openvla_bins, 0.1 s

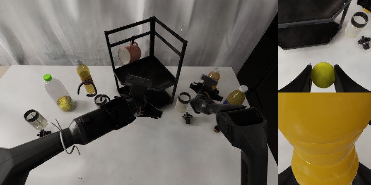R 372 -29 844, 54 -36 76, 82 44 -38, 60. L 15 42 571, 28 -1 96, 92 29 -27, 32. Camera 717, -3 -62 -79

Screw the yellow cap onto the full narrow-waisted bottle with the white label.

127 119 112 131 131 130 51 128 128 128 128 128 128 73
